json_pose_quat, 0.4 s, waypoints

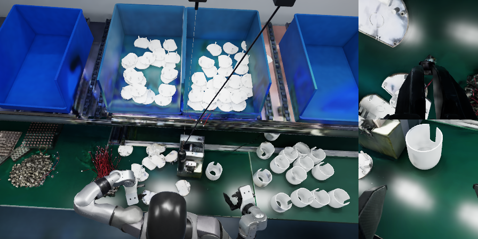R 171 -269 157, 73 35 -59, 39 -92 -6, 81. L 176 186 78, 1 0 -100, -27 96 -1, 8. Camera -112 -16 1117, 56 1 -83, 6 -100 3
{"right": {"position": [0.171, -0.269, 0.157], "rotation": [0.119, -0.877, -0.165, -0.436], "gripper": 0.081}, "left": {"position": [0.176, 0.186, 0.078], "rotation": [0.004, -0.138, 0.990, -0.003], "gripper": 0.008}}

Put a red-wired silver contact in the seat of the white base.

{"right": {"rotation": [0.118, -0.877, -0.165, -0.436]}, "left": {"position": [0.150, 0.150, 0.070], "rotation": [-0.006, 0.020, 1.000, -0.005], "gripper": 0.002}}
